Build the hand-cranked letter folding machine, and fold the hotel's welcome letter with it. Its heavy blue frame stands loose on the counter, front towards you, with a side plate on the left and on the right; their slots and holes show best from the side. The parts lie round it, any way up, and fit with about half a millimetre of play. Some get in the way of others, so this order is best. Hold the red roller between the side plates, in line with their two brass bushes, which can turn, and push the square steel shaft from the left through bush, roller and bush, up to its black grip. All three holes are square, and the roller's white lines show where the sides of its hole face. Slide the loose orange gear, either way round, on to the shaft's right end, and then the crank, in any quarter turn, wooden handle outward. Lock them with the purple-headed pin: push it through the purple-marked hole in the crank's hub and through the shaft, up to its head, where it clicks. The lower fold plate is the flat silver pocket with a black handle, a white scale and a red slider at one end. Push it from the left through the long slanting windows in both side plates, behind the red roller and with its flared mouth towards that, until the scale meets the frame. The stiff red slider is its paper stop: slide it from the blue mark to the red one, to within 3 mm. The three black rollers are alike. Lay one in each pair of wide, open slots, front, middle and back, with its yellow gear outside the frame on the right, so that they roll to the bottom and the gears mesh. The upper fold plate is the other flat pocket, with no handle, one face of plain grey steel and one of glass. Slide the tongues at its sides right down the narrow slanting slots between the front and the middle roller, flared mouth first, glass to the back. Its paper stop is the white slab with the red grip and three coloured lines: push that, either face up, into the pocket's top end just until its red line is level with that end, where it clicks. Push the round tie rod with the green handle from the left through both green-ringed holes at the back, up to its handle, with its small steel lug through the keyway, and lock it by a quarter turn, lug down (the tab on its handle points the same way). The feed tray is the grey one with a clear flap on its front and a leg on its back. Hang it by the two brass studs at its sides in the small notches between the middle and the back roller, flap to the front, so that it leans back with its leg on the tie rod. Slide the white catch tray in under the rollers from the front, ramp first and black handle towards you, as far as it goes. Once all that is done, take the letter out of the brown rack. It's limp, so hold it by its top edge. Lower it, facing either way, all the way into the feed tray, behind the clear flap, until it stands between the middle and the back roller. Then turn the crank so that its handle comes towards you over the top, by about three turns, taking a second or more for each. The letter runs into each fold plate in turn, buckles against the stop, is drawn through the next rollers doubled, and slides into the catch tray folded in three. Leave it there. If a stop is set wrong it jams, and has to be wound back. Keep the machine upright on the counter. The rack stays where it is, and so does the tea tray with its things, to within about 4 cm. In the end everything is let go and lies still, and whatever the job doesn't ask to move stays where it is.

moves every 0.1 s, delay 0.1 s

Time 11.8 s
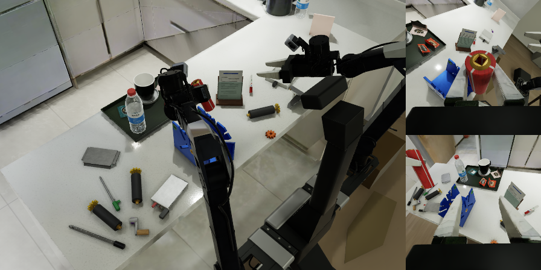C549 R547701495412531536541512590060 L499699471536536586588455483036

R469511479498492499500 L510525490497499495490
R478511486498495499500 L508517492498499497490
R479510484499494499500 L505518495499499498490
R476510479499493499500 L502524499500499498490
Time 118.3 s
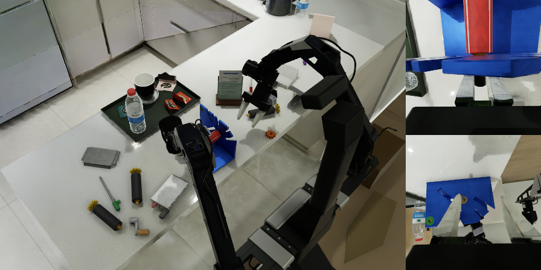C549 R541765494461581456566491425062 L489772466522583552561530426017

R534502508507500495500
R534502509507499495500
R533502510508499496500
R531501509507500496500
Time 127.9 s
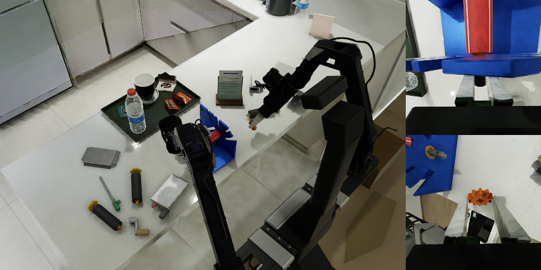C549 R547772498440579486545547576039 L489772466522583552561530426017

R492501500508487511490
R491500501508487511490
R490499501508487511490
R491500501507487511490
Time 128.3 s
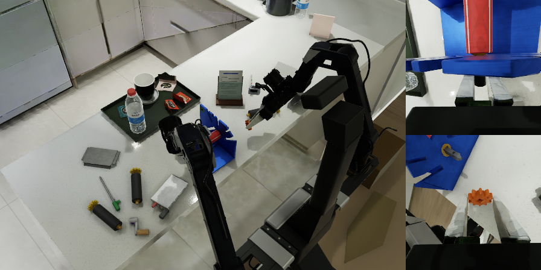C549 R543771498431570482520543588039 L489772466522583552561530426017

R491500501507487511490
R491500502508488512490
R490499501508488512490
R490499502508487512490
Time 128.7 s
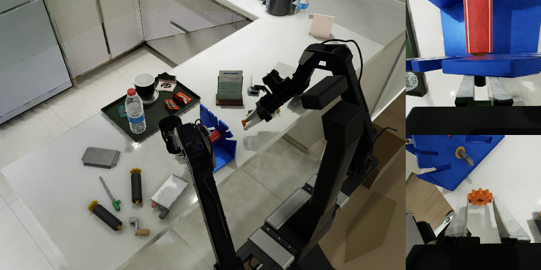C549 R539771497424559474493532594039 L489772466522583552561530426017

R490500501507487511490
R489499503508488511490
R489498502508487512490
R489498503508487512490
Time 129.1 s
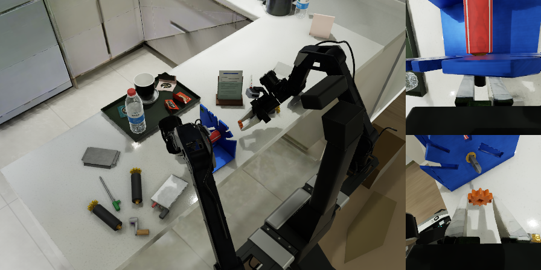C549 R535771496421551465472520594039 L489772466522583552561530426017

R490499503508488511490
R490499502507487511490
R491499502506488510490
R491500503506490509490
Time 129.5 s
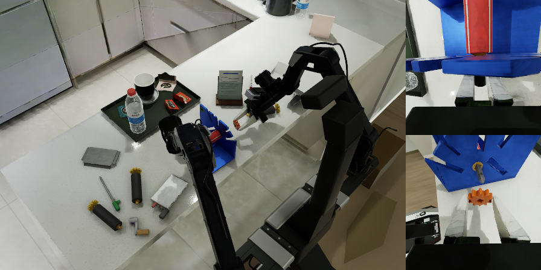C549 R531770496421543455452503588039 L489772466522583552561530426017

R493499502505492507490
R493499502505492507490
R493499501505491508490
R493499501504492507490
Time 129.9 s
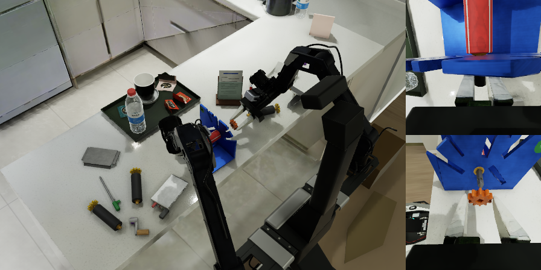C549 R528770496424537447440487579039 L489772466522583552561530426017

R496500501502496503490
R498499502
hold
hold
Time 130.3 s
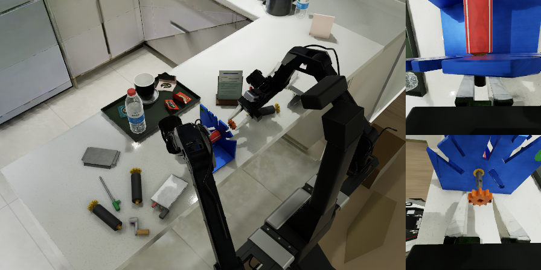C549 R527770497425536445437484576039 L489772466522583552561530426017

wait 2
R497500497
R495500495499500500490 L502501501
R494500494
R494501492
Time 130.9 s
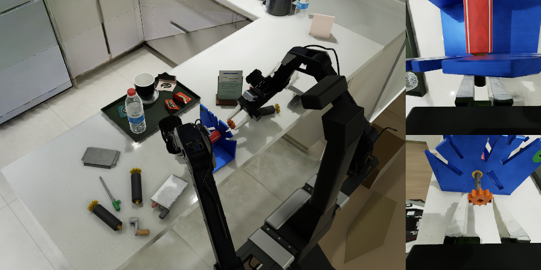C549 R526769497424535445438485577039 L489772466522583552561530426017

R494501493
R494501493
R493501493
R490500491
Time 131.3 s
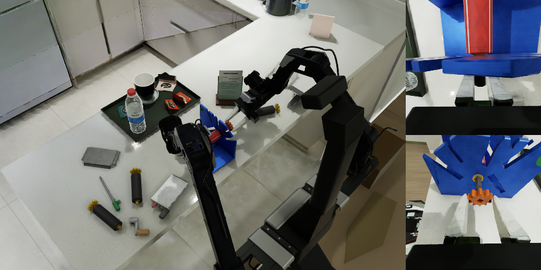C549 R524770494424536445438486577039 L489772466522583552561530426017

R489499490
R489499491
R491499493
R491499492
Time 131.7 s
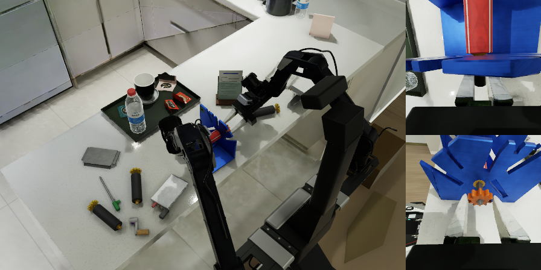C549 R521770492425536445438487577039 L489772466522583552561530427017

R492498493
R492499493
R491498493
R492498494
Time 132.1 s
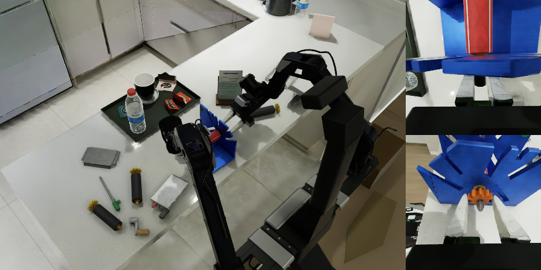C549 R519770490424536445438487577039 L489772466522583552561530427017

R495499495
R496499497
R497499497
R498498498
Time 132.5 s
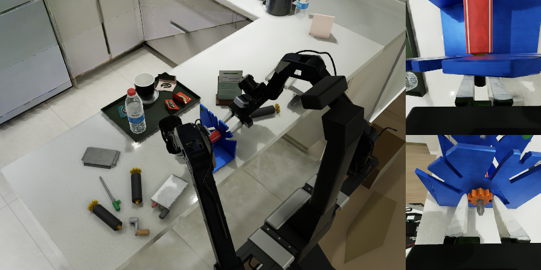C549 R518770489425536445437486577039 L489772466522583552561530427017

R498498498
R498499498
R499499499
hold
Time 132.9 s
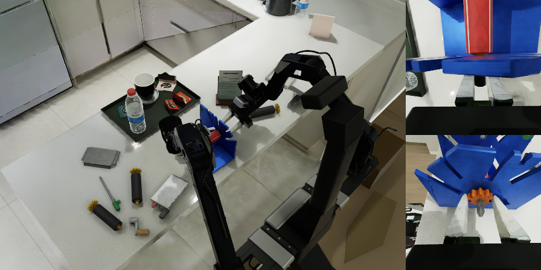C549 R517770489425536445437486577039 L489772466522583552561530427017

hold
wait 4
R500500500499500499514 L500500500
R500500500499500499514 L499500499
R508497506500500500509
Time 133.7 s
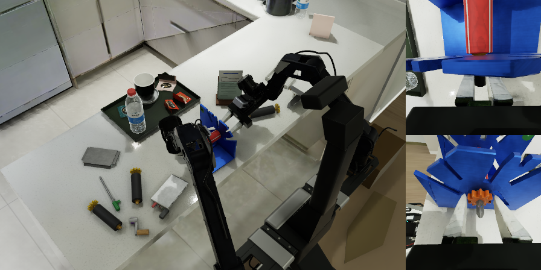C549 R517770488424535445437485576051 L489772466522583552561530427017

R515494511
R517493514
R511495511
R509497507
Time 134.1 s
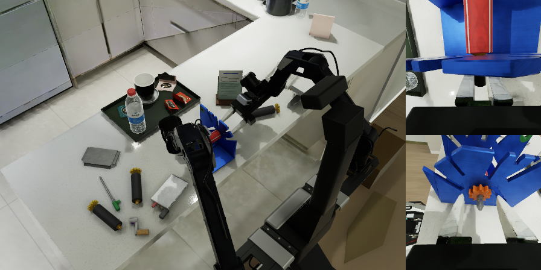C549 R520768491425535445437484576052 L489772466522583552561530427017

R510498506
R510497506
R509497508
R508497507
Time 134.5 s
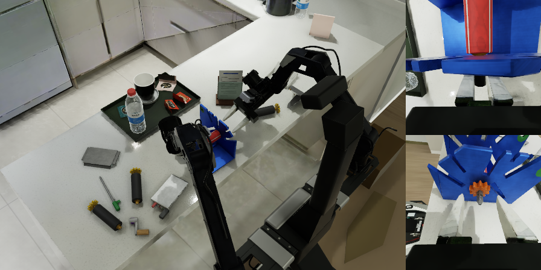C549 R523767493425535444437485576052 L489772466522583552561530426017

R508498507
R508497507
R506497506
R503498504
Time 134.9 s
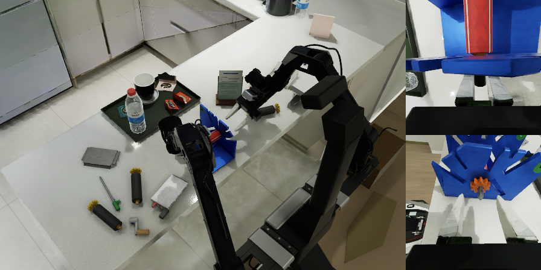C549 R526766494425536444437485576052 L489772466522583552561530426017

R502499503
R502500502
R502500502
R502500502
R502500502
hold
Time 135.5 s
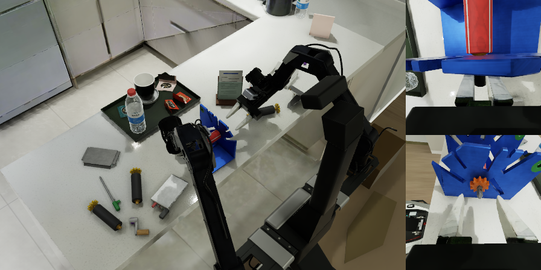C549 R526766495425536445437486576052 L489772466522583552561530426017

hold
hold
hold
L500500500499500500518
L500500500499500500518
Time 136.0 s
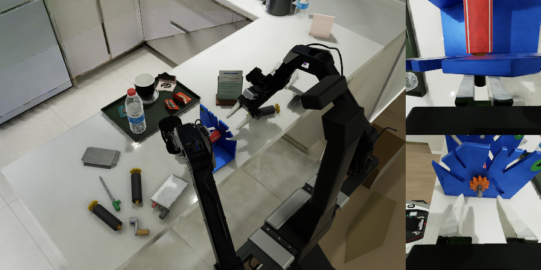C549 R526766495425536445437486576052 L489772466522582552561530426021

L500501499499499500512
L500502498
L500501498
hold
L497490493
L494480487
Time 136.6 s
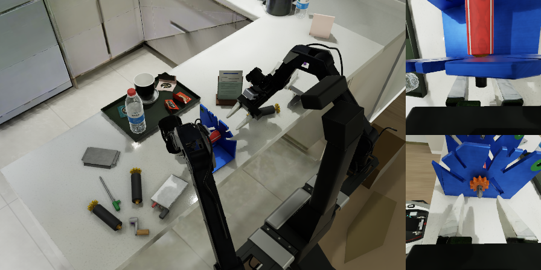C549 R526766495425536445437486576052 L490771465523583551561529426033

L491472484
L488469483
L492482488
L496494495
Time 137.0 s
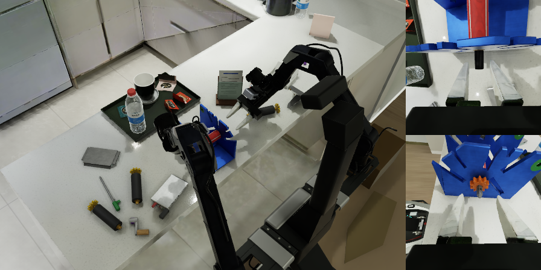C549 R526766495425536445437486576052 L487761460522582553561531427033

L499501498
L499502498
L499502498
L499501498
L498501499
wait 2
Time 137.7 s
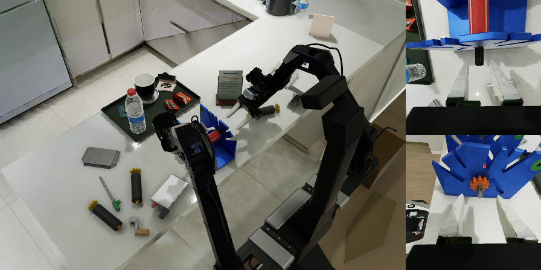C549 R526766495425536445437486576052 L486761460522583552561530427033

hold
hold
L492500487498495499494
L484501475496490498494
L482501472495489498500
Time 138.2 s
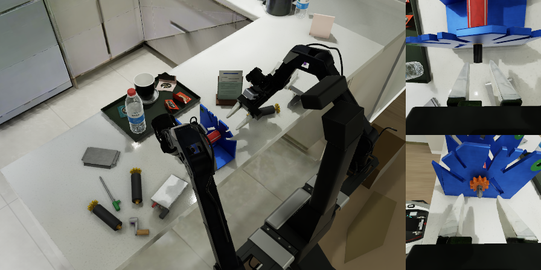C549 R526766495425536445437486576052 L485762457521583551564528428030

L481500472495488499500
L481501470495487498500
L482501473495489499500
L482501472495488499500
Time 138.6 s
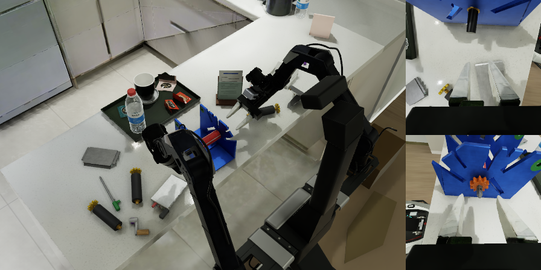C549 R526766495425536445437486576052 L478763446516586548575521438028

L481500471495487498500
L483500473495488499500
L482501472495488499500
L482501469494487498500
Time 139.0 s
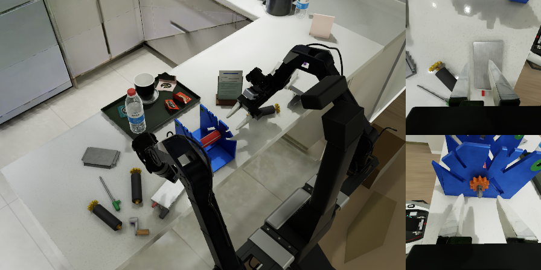C549 R526766495425536445437486576052 L471763436510589545585516449028

L482501472495488498500
L482501472495488499500
L481501470494487498500
L483501472495489498500
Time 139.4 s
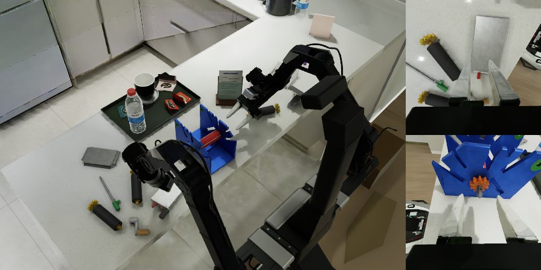C549 R526766495425536445437486576052 L464764424506592539592510463028

L482500473495488499500
L481500470494487499500
L483500473495489499500
L482501472495488498500
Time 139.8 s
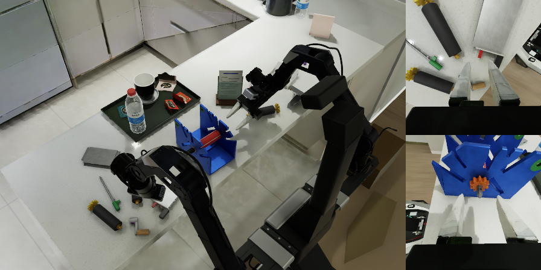C549 R526766495425536445437486576052 L456765412503595532598504479028

L482500472495488499500
L482500474495488499500
L489500486497493500500
L491499489498494500500
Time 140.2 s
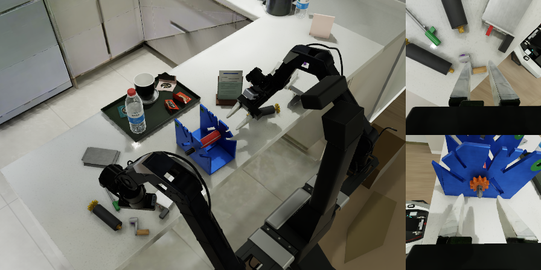C549 R526766495425536445437486576052 L450765403500596527600502493028

L491500488498494499500
L490500486497494499500
L491501489497495500500
L493500492498496500500
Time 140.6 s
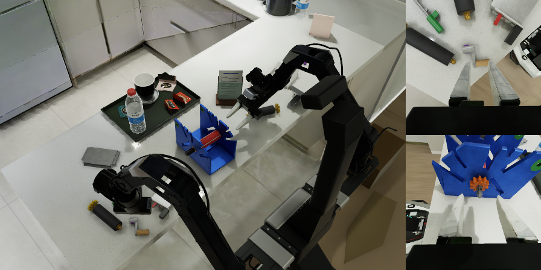C549 R526766495425536445437486576052 L447765398500597524600500499028

L495500493499496500500
L495500493499496500500
L495500492498497500500
L495500492498497500500
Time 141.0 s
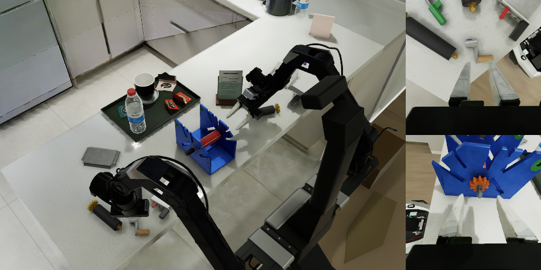C549 R526766495425536445437486576052 L446765396500597523600500502028

L495500495
L497500498
hold
hold
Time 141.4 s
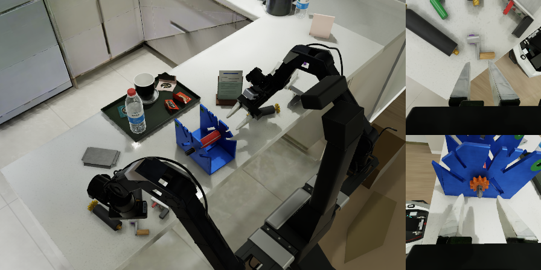C549 R526766495425536445437486576052 L445765395499597522600500504028

hold
L499515501
L500529503499499501500
L503535503
L505530503
L503523504500499499500
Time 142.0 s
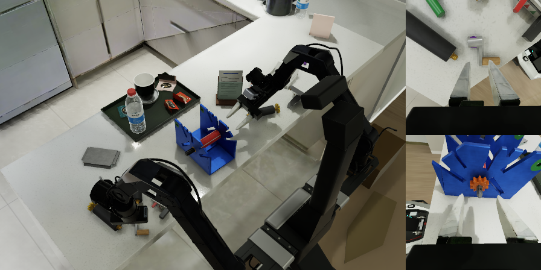C549 R526766495425536445437486576052 L444776395498598521600500506028

L502518503
L503515503
L502510502
L502508503
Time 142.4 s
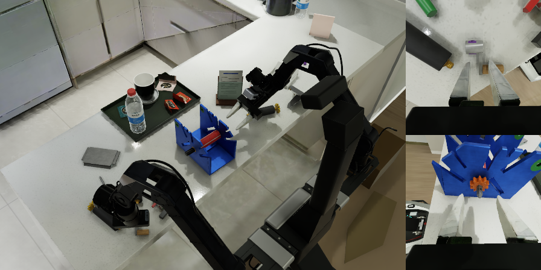C549 R526766495425536445437486576052 L444781396499598521600500507028

L501508503
L502509503
L502509502
L502508502
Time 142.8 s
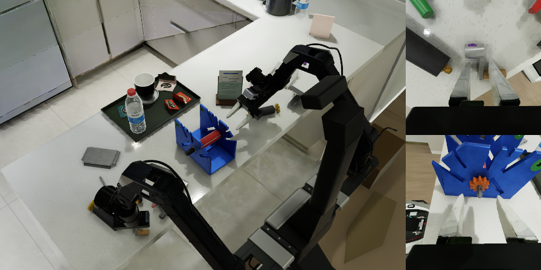C549 R526766495425536445437486576052 L444785397499598521600500507028

L502506502
L502503502
L502502502
hold
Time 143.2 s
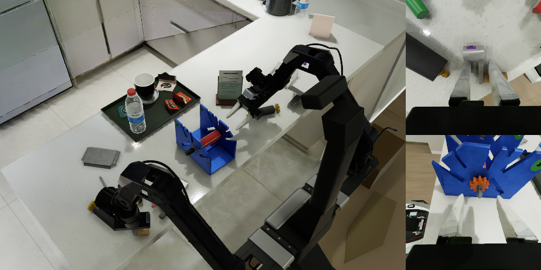C549 R526766495425536445437486576052 L445786397499598522600500507028

hold
hold
hold
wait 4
L500500500500500500472
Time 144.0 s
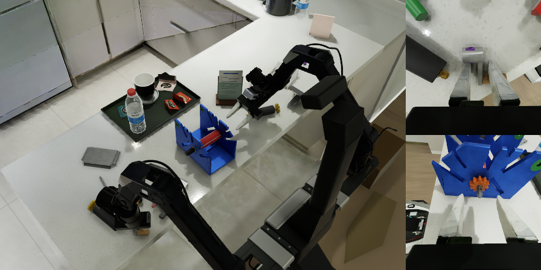C549 R526766495425536445437486576052 L445786397499598521600500507028

L500500500500500500472
L500500500500500500487
L500500500500500500495
L500499500500500500495
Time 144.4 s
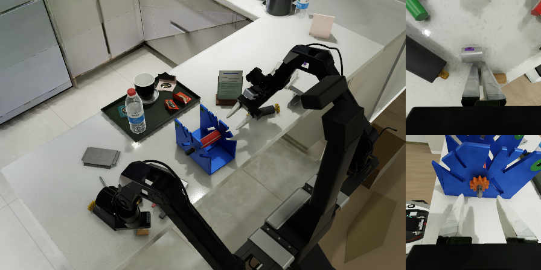C549 R526766495425536445437486576052 L445786397499598521600500507006

L500500500500500500495
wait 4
R508493502498503497490 L500485500
R516487503496506494490 L500470500
R521482505495507492494 L497459501
R515488503497504495500 L495469503501500503495
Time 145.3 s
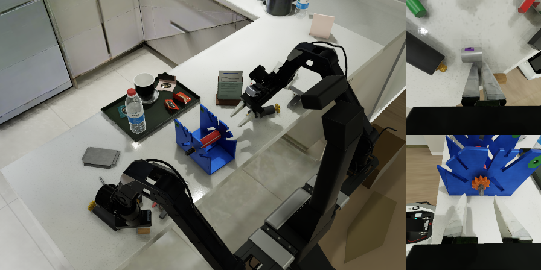C549 R530762496424537447440492580042 L446781397501598520600498507006

R515489502497505494500 L496470502
R518487502495506492500 L499467500
R522484503494507491500 L498460501
R514488504497505495500 L496470503
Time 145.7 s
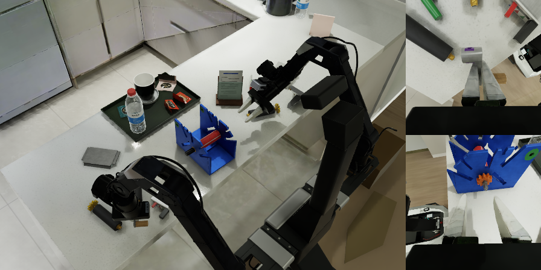C549 R537757497424542450446503584042 L446769397500598520600499507006

R514489503497505494500 L497471502
R518488503495506492500 L499467501
R522485504494507491500 L498460501
R514487504497505495500 L496469502
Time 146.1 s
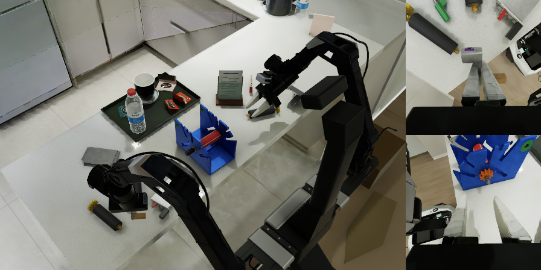C549 R545752498425547453455515588042 L446755397500598520600499507006

R514487504497505494500 L504473508503500502495
R519485504495507492500 L512472513505499500495
R521483505495508491500 L515469515506499500495
R520481506496507492500 L518479520508498502495
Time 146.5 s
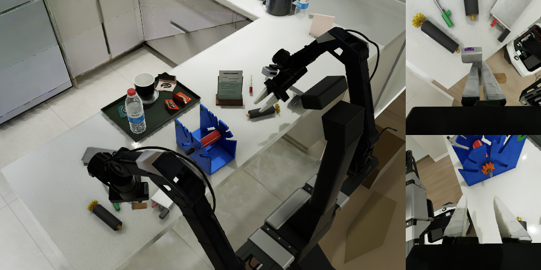C549 R551747499426551456463523590042 L448746400499597523600499509006

R520482505495507492500 L524492525509498502495
R521483505495507491500 L531500526509499500495
R514488504497504495500 L521501516505500499495
R504494503 L520501516506500500495
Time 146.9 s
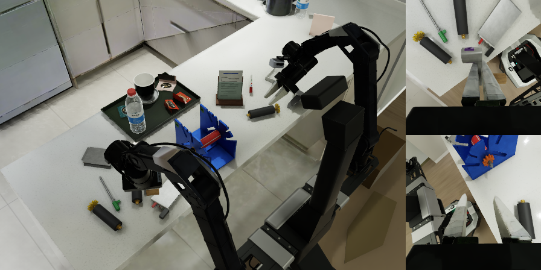C549 R559740501428556459475533591042 L458743409498594534599498512006

R500499501 L523501522508498501495
L531501526509499500495
L521500517506500500495
L520501517506500500495
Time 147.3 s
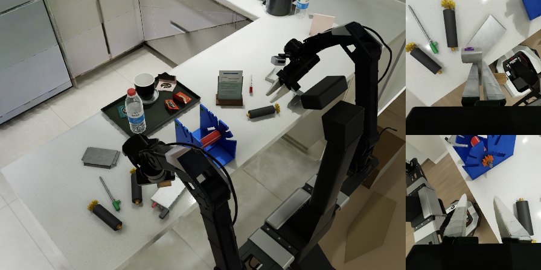C549 R559739501428556460475533591042 L466744417496591542599497516006

L524501522508498500495
L530501526509499501495
L521501516506500501495
L520501516506500501495
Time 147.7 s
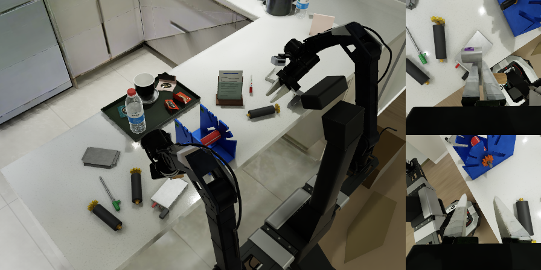C549 R559739501428556460475533591042 L475745425495586551598495518006

L523501520508497501495
L530501525509499501495
L521501516506500500495
L520501517506500500495
